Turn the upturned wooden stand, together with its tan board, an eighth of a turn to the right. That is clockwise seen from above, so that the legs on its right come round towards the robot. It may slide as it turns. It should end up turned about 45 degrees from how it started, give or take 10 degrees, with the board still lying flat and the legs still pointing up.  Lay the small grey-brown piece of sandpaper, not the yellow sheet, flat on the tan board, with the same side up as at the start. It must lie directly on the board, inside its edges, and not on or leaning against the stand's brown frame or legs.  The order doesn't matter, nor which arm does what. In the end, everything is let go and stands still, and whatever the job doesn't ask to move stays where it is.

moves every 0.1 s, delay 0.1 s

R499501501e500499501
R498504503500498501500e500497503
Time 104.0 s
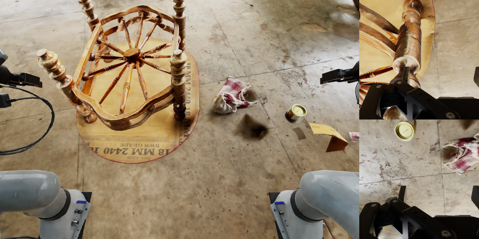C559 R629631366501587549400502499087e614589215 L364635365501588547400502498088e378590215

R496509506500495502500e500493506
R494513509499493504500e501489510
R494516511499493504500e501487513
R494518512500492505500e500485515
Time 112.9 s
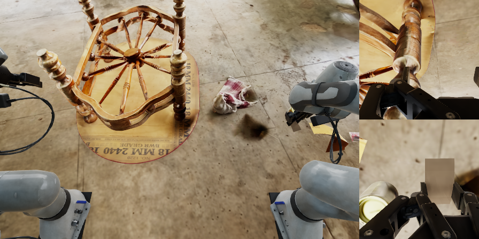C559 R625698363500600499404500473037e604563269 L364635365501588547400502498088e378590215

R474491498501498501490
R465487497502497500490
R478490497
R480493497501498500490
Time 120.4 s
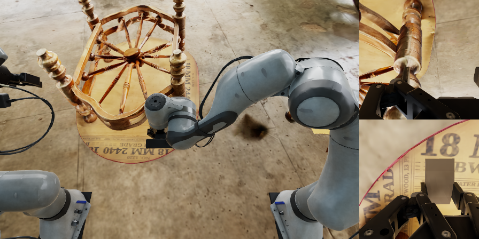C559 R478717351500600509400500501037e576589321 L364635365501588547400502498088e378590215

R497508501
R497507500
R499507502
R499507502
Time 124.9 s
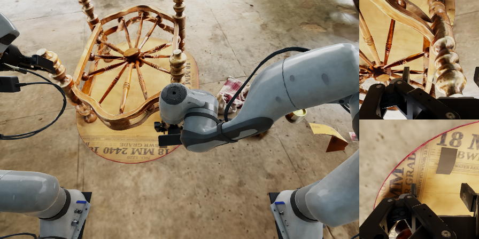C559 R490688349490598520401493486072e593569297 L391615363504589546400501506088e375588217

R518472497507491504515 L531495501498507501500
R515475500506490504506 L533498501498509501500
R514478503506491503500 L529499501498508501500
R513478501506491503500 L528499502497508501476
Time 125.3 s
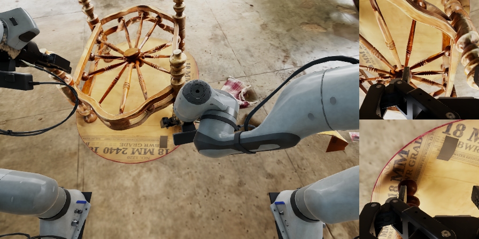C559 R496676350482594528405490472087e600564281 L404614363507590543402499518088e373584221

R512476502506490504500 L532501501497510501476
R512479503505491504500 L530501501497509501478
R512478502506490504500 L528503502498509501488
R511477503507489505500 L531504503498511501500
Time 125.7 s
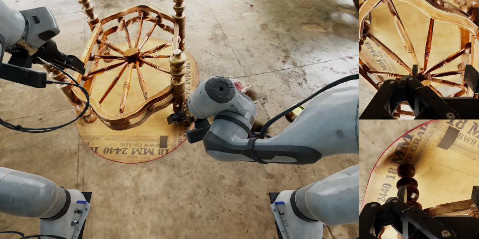C559 R500667351472590533410488458087e607563268 L415614364511592538405498532063e371579227

R512480504505492504500 L528504502498508501500
R511481503505491503500 L526505503498508501500
R509476506507488504500 L529505502498511501500
R510479506506492504500 L526506502498509500500
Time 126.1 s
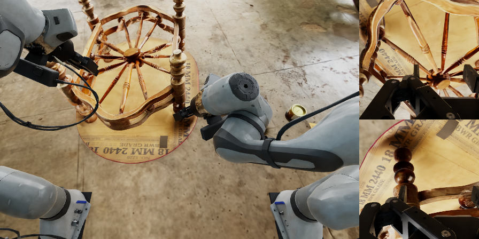C559 R504656354461584538418488443087e614563262 L428617364515593533411498546063e370575234

R510481502505492503500 L525507505498508501500
R507477505507489504500 L527509503497511501500
R510479508505491504500 L527508502498509501500
R509481506505491503500 L525509505498508501500
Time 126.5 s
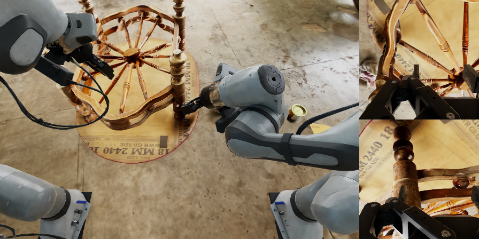C559 R509647357452578540426489433087e623564260 L439621366517595527418498557063e370571242

R506476507506489503500 L527510503498510501500
R508477508505491504500 L527511502498509501500
R509478508505491504500 L525513506498508501500
R506474509507490504500e519503504 L525514505498509501500
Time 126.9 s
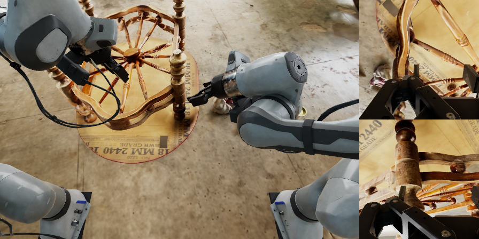C559 R511637360443572539437492423087e631565262 L448625367518596523426498568063e373567250

R507474511506491504500e517503504 L526514504498508500500
R505475512505491503500 L524515505498507500500
R502474514505491503500 L521514504499507501500
R504471518505491503500 L523516504499507501500
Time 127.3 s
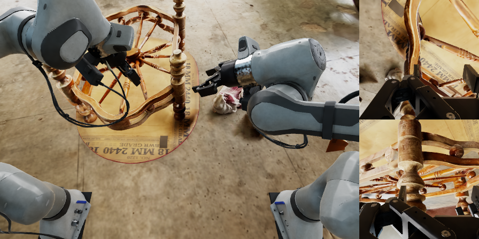C559 R513625366434565538447497415087e638566264 L458632369520596517435500576063e376564258

R502483509502494501500 L515511504499504500500
R499488509501496501500 L509508504499503500500
R497489512502497501500 L508507502
R498487516502497501500 L511510502499503500500
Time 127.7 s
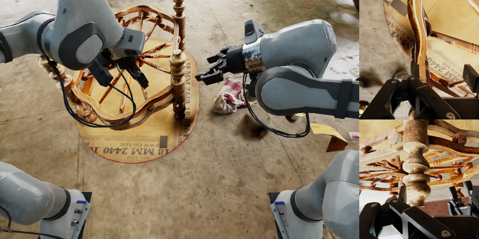C559 R514618371430562536453499412087e641566269 L463636370520597515439500579063e378563264

R498491511501497501500 L510509503
R498492507501497501500 L507505502500502500500
R499496505 L504502501
R498499505 L504503501
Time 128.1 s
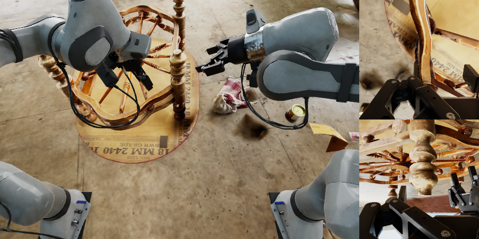C559 R514615375429560535456500410087e641566272 L466639370520597514441501581063e380563267

R496500506 L503504502
R495500507 L504505502500501500500
R496500507 L504505502
R496500506 L504504502
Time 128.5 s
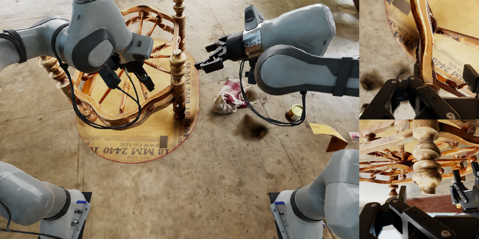C559 R513615377429561535456500410087e639566274 L468641371521597514442501581063e380563268

R497499506 L504503502500501500500
R498500503 L502502501
hold
hold
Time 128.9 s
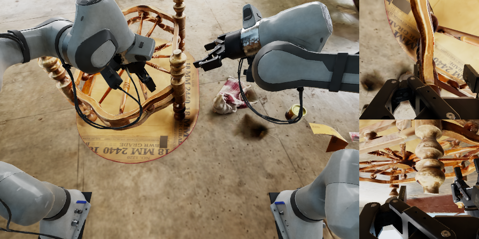C559 R512615379429561535456500410087e638565275 L468642371521597513443501582063e381563269

hold
R493508502 L503509500
R488515505 L506519499500499500500
R481523510 L510531499500498500500
R479525512 L512534500500497500500
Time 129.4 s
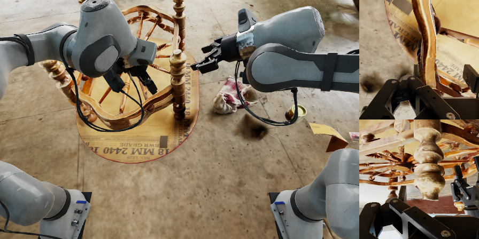C559 R508621380429561535456500410087e634564279 L470649371520597513442501581063e382562271

R487515508 L507520501
R487514509 L506520502
R485516508 L505522501
R485517509 L506523501
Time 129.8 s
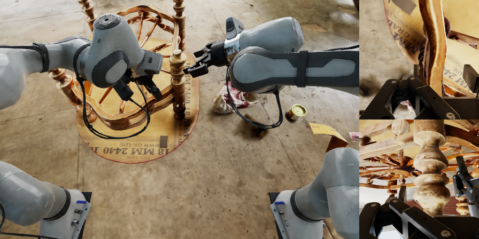C559 R502629384428561534456499410087e627563285 L473659371520597513441501580063e385562275

R486512508 L505514502
R489508506 L502506502
R490511507 L502508501
R490510506 L503509501
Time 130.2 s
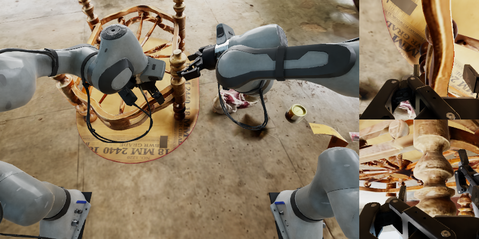C559 R497634386429561535456500410087e621563290 L474664372520597513441501580063e386563278

R493505504 L502506501
R495504504 L501502500
R495504504
R493505503
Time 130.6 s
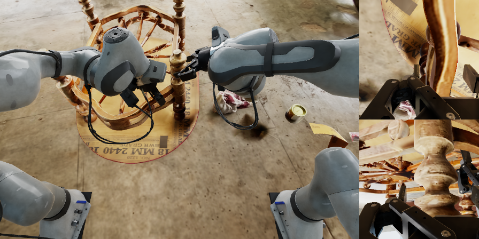C559 R495636387429561535456500410087e616564291 L475665372520597514440501580063e387563279

R494504504
R494503503
R496503503
R497502501500500500460 L500500501500499500460
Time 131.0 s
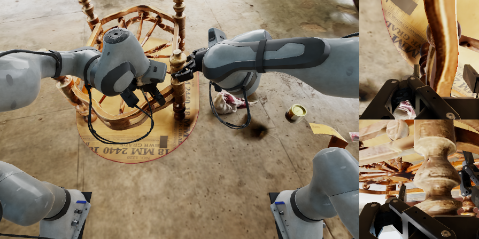C559 R493638389429561535456500410087e613564292 L475665372520597514440501580063e387563279

R499500501500500500460 L500500501500499500460
R499499500500500500460 L500500500500500500460
R500499501500500500460 L499500501501500500460
R500500500500500500460 L496500503501499500460
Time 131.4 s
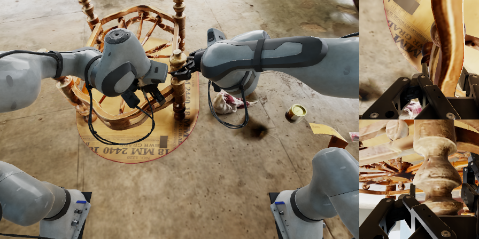C559 R493638389429561535456500410054e612564291 L477665370520597513441501580033e387563279

R500500500500500500460 L494501506501499500468
R500500500500500500460e496500496 L491501510501499501477
R500500500500500500460e496500496 L491501511501499501478
R500500500500500500460 L491501511501499501478
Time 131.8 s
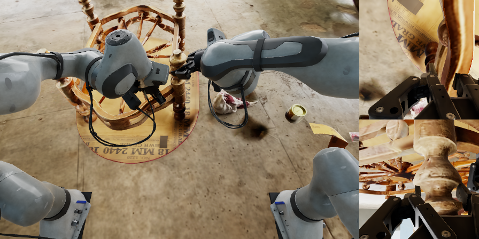C559 R493638389429561535456500410052e612564291 L477664369521597513441502580023e387563278

L491501511501499501478
L491501511
L491501511
L491501511
L491501511
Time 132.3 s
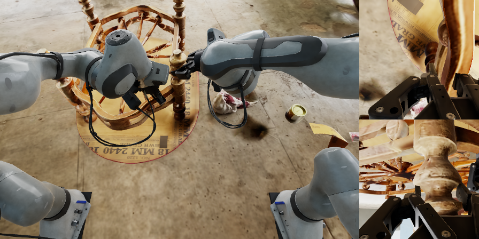C559 R493638389429561535456500410052e611564291 L477664369521597513441502580023e387563278

L491501511
L491501511
L491501511
L491501511
L491501511
L491501511
L491501511
L491501511
L491501511
L491501511
L491501511
L491501511
L491501511
R499495501 L491498512
R498490503501500502490 L492494514502499500490
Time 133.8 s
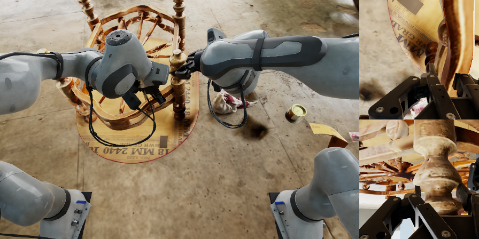C559 R493638389429561535456500410052e611564291 L477664369521597513441502580023e387563278

R497485504502500503490 L492491516503499499490
R496480505502501504490 L493488517504499499490
R495478505502501503490 L493486518504499499490
R495475506502501504490 L493484519504498499490
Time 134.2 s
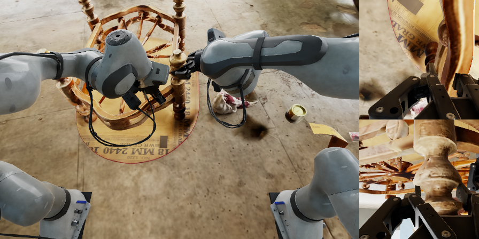C559 R493638389429561535456500410052e611564291 L477664369521597513441502580023e387563278

R495474506503501504490 L493484519504498499490
R494473507503501505490 L493483520505498498490
R494472507503501505490 L493482520505498498490
R494472506503501505490 L494482520505499498490
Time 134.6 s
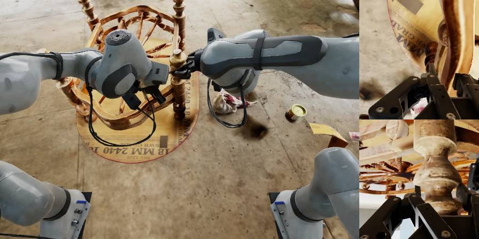C559 R493637389428560535456500410052e611564291 L477664369521597514441501580023e387563278

R494472506503501505490 L494483519504498499490
R494472506503501505490 L494483519504498499490
R494471506503501505490 L494482519504498499490
R494471505502501505490 L494482519504498499490
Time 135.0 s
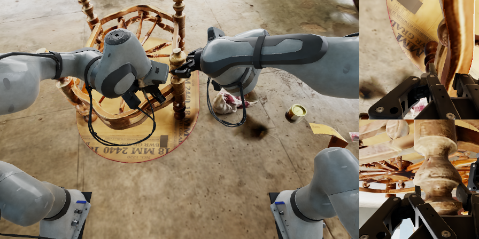C559 R492637389428560535456500410052e611564291 L477663369521597514441501580023e387563277

R493472504502501505490 L493483518504499499490
R492472503502502505490 L492483517504499499490
R491473501502502505490 L490484516504499499490
R490473500502502505490 L489484515504499499490
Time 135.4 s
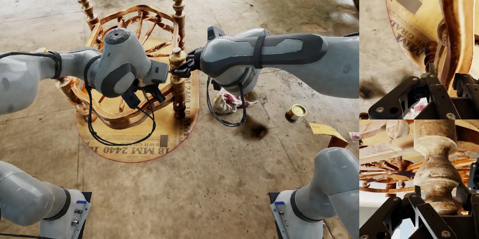C559 R492636389428560536456500410052e611564290 L477663369521597514441501581023e386563277

R489473499503502505490 L488484514504499498490
R488473499503503505490 L487484513504499498490
R487473497503503505490 L485485512504500498490
R486474496502503504490 L485485511504500498490
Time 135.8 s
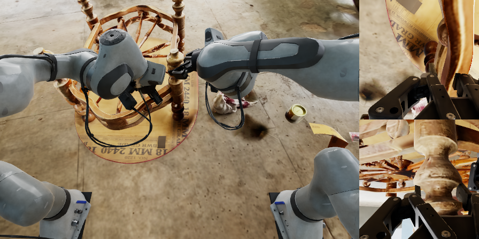C559 R489636387429559537454501411052e609564290 L474663367521597514443501582023e385562274

R487473497502503504490 L485485512504500498490
R487473497503503505490 L486484512504500498490
R487473497503503505490 L486484512504499499490
R487473496503503505490 L485484511504499499490
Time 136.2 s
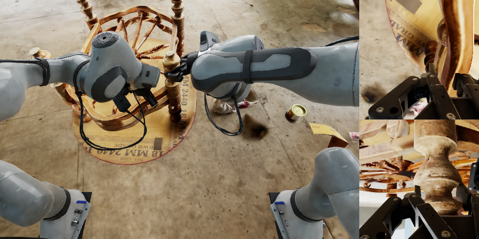C559 R486636384430560539451501413052e607564289 L470663365522597514445501583023e383562271

R487473496503502505490 L485484511504500498490
R500500500500500500490 L500500500500500500490
R500500500 L500500500
R504500503
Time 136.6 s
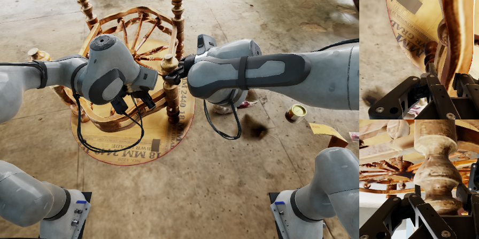C559 R485638383431560539451501413052e606564288 L469664364521597513445501584023e382563270

R504500503
R504500503
R504500503
R504500503
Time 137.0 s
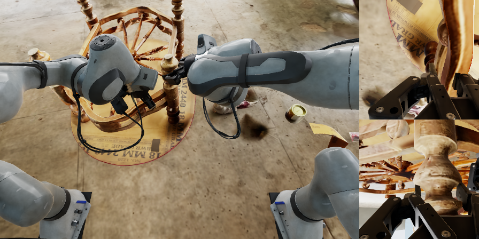C559 R485638383430560539451500413052e606564288 L469664364521597513445501584023e382563270

R503495504501500501490 L501497501501500499490
R502490505 L501493503
R501485506502501502490 L502490504502500498490
R500480507503501503490 L503486506502499498490
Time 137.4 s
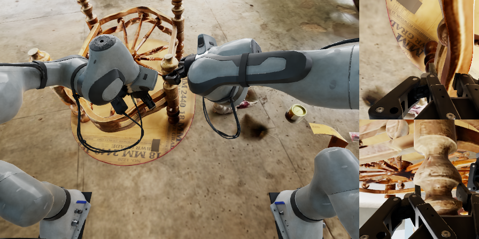C559 R485638383430561538452500412052e606564289 L469664364521597514445500584023e382563270

R499477508503501504490 L503485507503499498490
R499475508503501505490 L504483507503499498490
R499474508503502505490 L504482508503499498490
R498473508503502505490 L503482507502499498490
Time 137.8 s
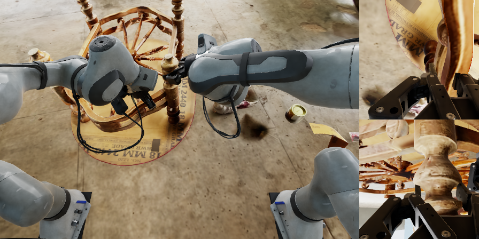C559 R485638383430560538452500412052e606564289 L469664365522596515446499584023e382563270

R497472508503502505490 L502481507502499498490
R497471508504502505490 L502480507502499498490
R496470508504502505490 L503480508503499498490
R496470508504502505490 L502480508503499498490
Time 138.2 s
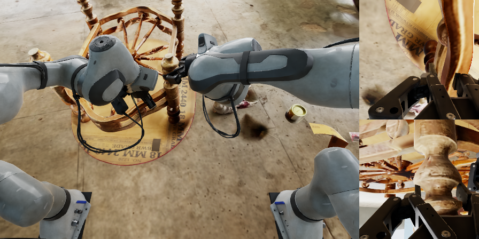C559 R485637384430560539452501412052e606564289 L469664365522596515445499584023e382563269

R496470507503502505490 L502480507503499498490
R496469507503502505490 L502480507503499498490
R495470506503502505490 L502481507502499498490
R495471505503502505490 L501482506502500498490
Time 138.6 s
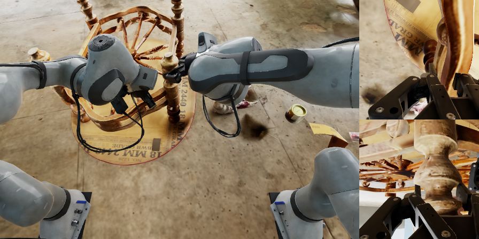C559 R485636384430560539452501412052e606564289 L469663365522596516445499584023e382563269

R493472504503503505490 L499482504502500498490
R492472502503503505490 L497482503502500498490
R490474500503503505490 L495485501
R491476499503503505490 L495487500502501498490
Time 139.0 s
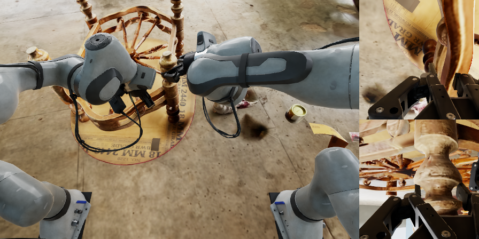C559 R484635384430559541451501413052e605564288 L468662364522596516446499584023e380563267

R489476498503503505490 L494486500
R488475498503503505490 L493486499502501498490
R488475498503503505490 L492486499501501498490
R488475498503503504490 L493486499501501498490
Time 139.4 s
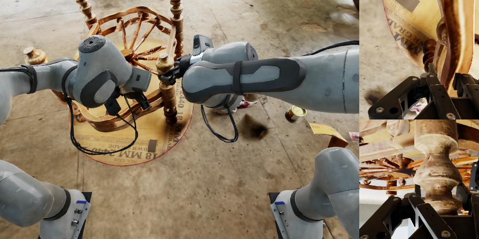C559 R480635381431558542449501414052e603564287 L464662362523596516448499585023e378563264

R487475498503503505490 L492486499501501498490
R487475497503503505490 L492486499502502498490
R487475497503503505490 L492487499
R487475497503503505490 L493486499502501498490
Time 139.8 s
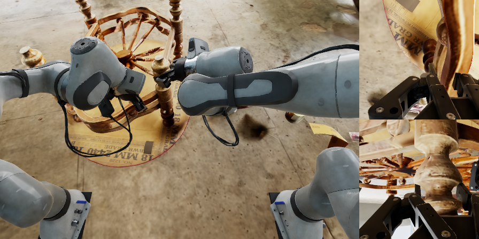C559 R477635379431558544446501416052e601564287 L460662360524596515450499587023e375564261

R487475497502502505490 L493486499501501499490
R486475496502502505490 L493486498
R485475495502502504490 L492486498501501498490
R485476494502502504490 L492487498502502498490
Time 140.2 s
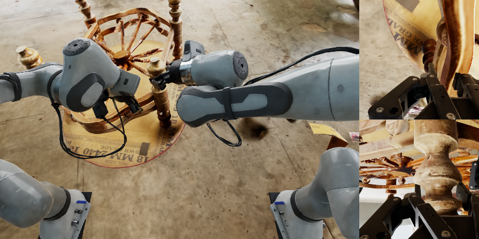C559 R473635376431557545445500416052e600564286 L456662358523596514452499588023e373565257

R486477494502502503490 L493487498502502498490
R487478495501500504490 L494486499
R490477497503502502490 L498485501
R490477497502501503490 L497485500501501498490
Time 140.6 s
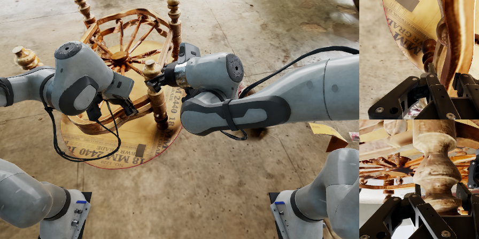C559 R470635374431558544445498417052e599565287 L452662357524596514454498589023e370566254

R492477498504503502490 L500485501
R490478497504503502490 L497485500
R488478496504504502490 L495485500501501498490
R486478495503504503490 L493485499501502498490
